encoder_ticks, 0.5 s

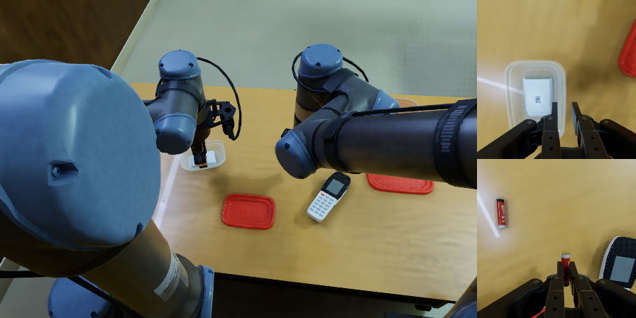R joints -42 -99 -122 -48 90 68, 405 -52 62, 0 -1 -100, -36 -93 0, 9. L joints -84 -89 -135 -45 90 77, 386 212 56, 1 0 -100, -95 -31 -1, 20. Camera -105 2 760, 58 13 -81, 14 -99 -7
1573,921,654,1496,3071,2822,9,1090,1035,509,1532,3072,2921,20

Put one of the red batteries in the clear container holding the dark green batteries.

1375,879,740,1453,3071,3038,0,1090,1035,509,1532,3072,2921,19
